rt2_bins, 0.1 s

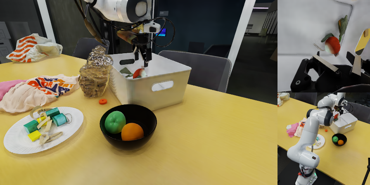R 813 5 125, 19 8 -98, 48 86 16, 87. Camera 170 -333 332, 78 42 -47, 48 -88 1

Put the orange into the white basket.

0 112 120 134 126 131 143 0
